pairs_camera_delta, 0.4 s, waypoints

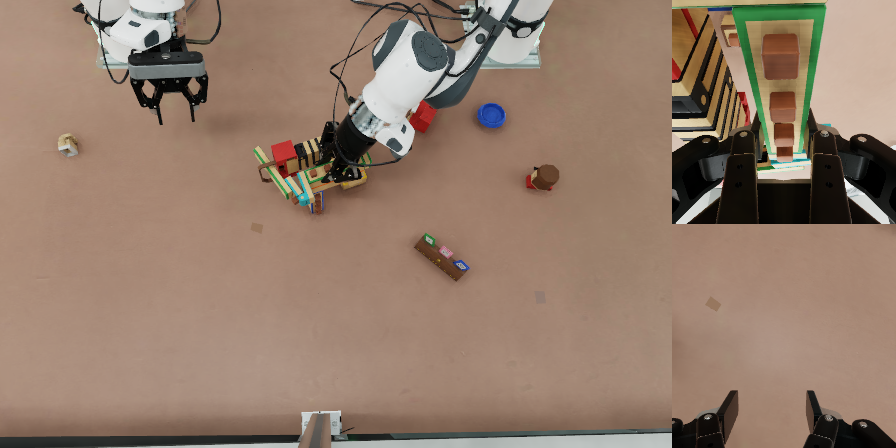R -327 -217 917, -11 70 70, -94 15 -30, 59. L -25 -110 948, -48 45 75, 35 89 -30, 32. Camera 1050, 2 -32 -95

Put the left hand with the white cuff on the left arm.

R: position x=-170 y=-18 z=+47 rotation rx=+14.0 ry=-1.0 rz=+5.0 grip=-1 | L: grip=-32
